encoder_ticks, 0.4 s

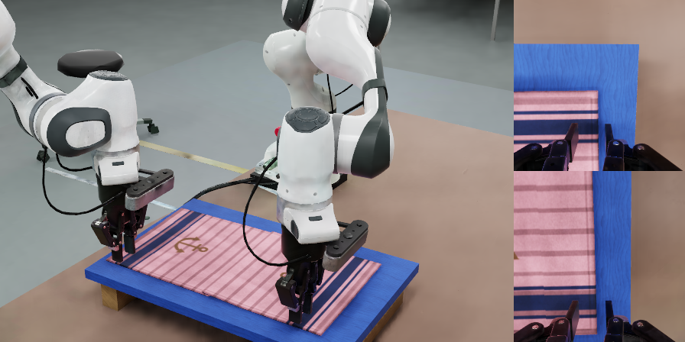R joints 43 -16 49 -160 22 147 67, 9 -151 123, 1 -1 -100, 10 -99 1, 31. L joints -46 47 -20 -76 16 121 -72, 392 -108 121, 0 -2 -100, 11 -99 2, 32. Camera 1003 -1040 892, -55 72 -42, 80 60 0
2542,1863,2607,232,2299,3717,2812,31,1530,2581,1821,1180,2230,3426,1228,32

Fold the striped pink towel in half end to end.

2510,1922,2642,227,2257,3776,2849,32,1515,2611,1833,1204,2240,3423,1222,32
